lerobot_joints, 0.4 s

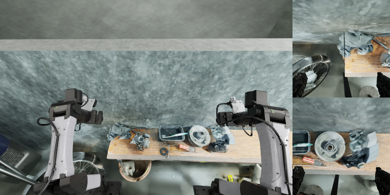R joints -13 78 99 -84 -6 -11, 280 -351 312, 47 1 -88, 0 -100 -1, 94. L joints 13 78 98 -84 7 11, 276 359 300, 43 -1 -90, 0 -100 1, 94. Camera -88 40 869, 68 5 -73, 4 -100 -2
{"right_j1.pos": -12.6, "right_j2.pos": 77.7, "right_j3.pos": 99.5, "right_j4.pos": -84.1, "right_j5.pos": -6.1, "right_j6.pos": -11.3, "right_grip.pos": 100, "left_j1.pos": 13.3, "left_j2.pos": 78.1, "left_j3.pos": 97.8, "left_j4.pos": -84.4, "left_j5.pos": 6.5, "left_j6.pos": 11.4, "left_grip.pos": 100}

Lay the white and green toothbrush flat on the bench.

{"right_j1.pos": -6.9, "right_j2.pos": 70.9, "right_j3.pos": 83.3, "right_j4.pos": -71.4, "right_j5.pos": -7.6, "right_j6.pos": -22.4, "right_grip.pos": 40, "left_j1.pos": 16.4, "left_j2.pos": 69.1, "left_j3.pos": 76.0, "left_j4.pos": -68.8, "left_j5.pos": 20.8, "left_j6.pos": 26.1, "left_grip.pos": 80}
